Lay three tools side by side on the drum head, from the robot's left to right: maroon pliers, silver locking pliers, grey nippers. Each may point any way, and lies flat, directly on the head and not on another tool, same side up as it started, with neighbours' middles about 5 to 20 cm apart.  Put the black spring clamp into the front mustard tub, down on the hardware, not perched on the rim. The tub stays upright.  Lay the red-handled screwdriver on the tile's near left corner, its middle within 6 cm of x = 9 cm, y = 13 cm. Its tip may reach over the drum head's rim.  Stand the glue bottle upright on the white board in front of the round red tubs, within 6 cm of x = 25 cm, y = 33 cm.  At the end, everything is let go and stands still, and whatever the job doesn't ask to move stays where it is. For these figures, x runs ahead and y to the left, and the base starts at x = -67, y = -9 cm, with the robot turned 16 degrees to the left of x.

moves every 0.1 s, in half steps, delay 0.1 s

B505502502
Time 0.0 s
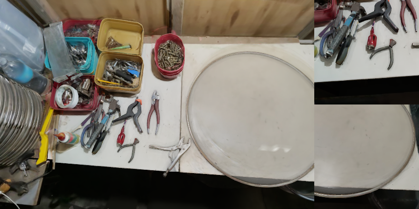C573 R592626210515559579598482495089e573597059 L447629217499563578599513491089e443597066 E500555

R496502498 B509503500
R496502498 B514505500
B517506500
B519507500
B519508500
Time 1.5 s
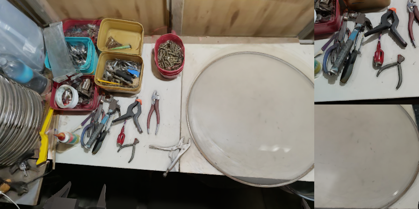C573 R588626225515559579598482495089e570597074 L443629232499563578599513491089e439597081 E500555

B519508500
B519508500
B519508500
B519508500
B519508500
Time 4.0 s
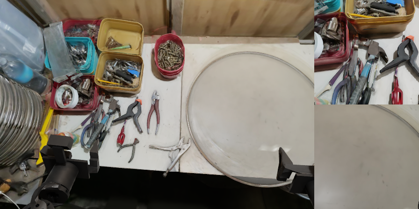C573 R581626255515559579598482495089e562597104 L436629262499563578599513491089e432597111 E500555

B519508500
B519508500
B519508500
B519508500
B519508500
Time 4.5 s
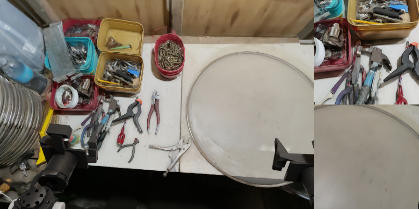C573 R579626261515559579598482495089e561597110 L434629268499563578599513491089e430597117 E500555

B518508500
B518508500
B518508500
B519507500
B519507500
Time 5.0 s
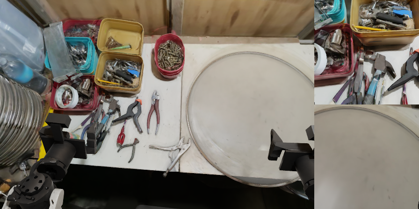C573 R578626267515559579598482495089e559597115 L432629273499563578599513491089e429597122 E500555

B519507500
B519508500
B519508500
B519508500
B519508500
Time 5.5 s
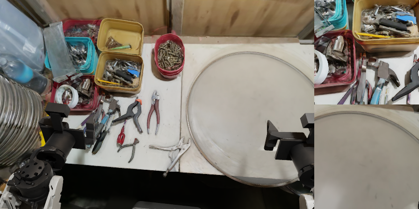C573 R576626273515559579598482495089e558597121 L431629279499563578599513491089e427597128 E500555

B519508500
B518508500
B518508500
B518508500
B519507500
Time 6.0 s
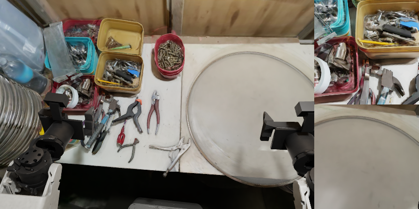C573 R574626279515559579598482495089e556597128 L429629286499563578599513491089e425597135 E500555

B519507500
B519507500
B519508500
B519508500
B519508500
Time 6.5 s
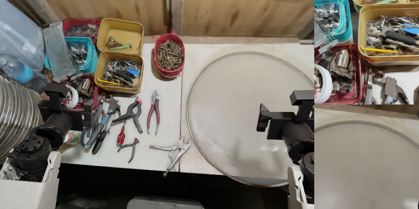C573 R573626285515559579598482495089e555597134 L428629292499563578599513491089e424597141 E500555

B519508500
B519508500
B519508500
B518508500
B518508500
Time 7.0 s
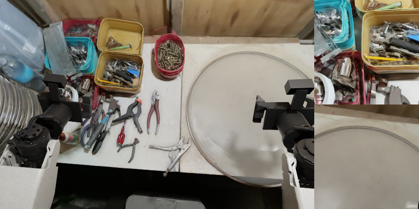C573 R571626291515559579598482495089e553597140 L426629298499563578599513491089e422597147 E500555

B518508500
B519507501
B519507500
B519507500
B519508500
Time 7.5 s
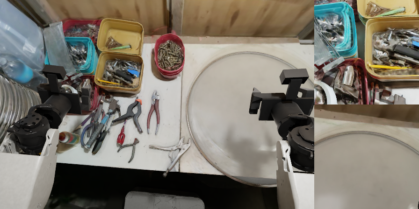C573 R570626297515559579598482495089e552597146 L425629304499563578599513491089e421597153 E500555

B519508500
B519508500
B519508500
B519508500
B519508500
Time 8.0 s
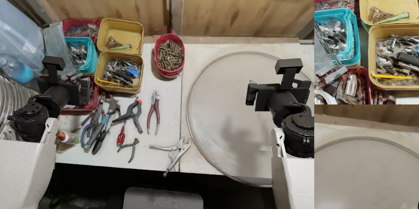C573 R568626303515559579598482495089e550597152 L423629310499563578599513491089e419597159 E500555

B518508500
B518508500
B518508500
B519507500
B519507500
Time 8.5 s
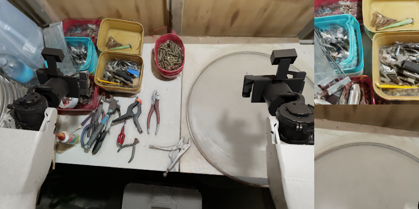C573 R567626308515559579598482495089e549597157 L422629315499563578599513491089e418597164 E500555

B519507500
B519508500
B519508500
B519508500
B519508500
